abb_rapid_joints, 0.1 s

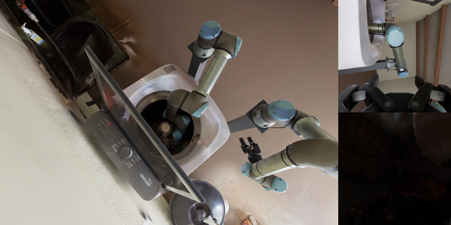R joints 113 9 71 -139 -90 -181, 347 -11 30, -47 -20 -86, 42 -91 -2, 0. L joints 115 -58 126 -65 -142 -80, 213 319 666, -21 -98 5, -11 7 99, 88. Camera 607 87 1806, -11 -14 -98, -79 61 0
T_ROB_R: MoveAbsJ [112.7,8.8,70.9,-139.1,-89.7,-181.3], vmax, fine, tool0;
T_ROB_R: g_MoveTo 0.0;
T_ROB_L: MoveAbsJ [115.2,-57.9,126.3,-65.3,-142.4,-79.6], vmax, fine, tool0;
T_ROB_L: g_MoveTo 87.6;

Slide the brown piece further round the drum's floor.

T_ROB_R: MoveAbsJ [112.7,9.0,70.7,-140.3,-87.9,-181.3], vmax, fine, tool0;
